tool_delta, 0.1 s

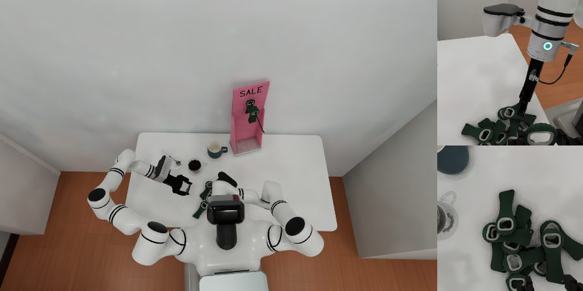R -30 1286 343, -7 98 18, 79 16 -59, 47. L -164 1177 374, 73 67 -16, -23 1 -97, 45. Camera 1411, -1 89 46, 100 1 0

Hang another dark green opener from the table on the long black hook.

R457533514485494500502 L500501499500500499455
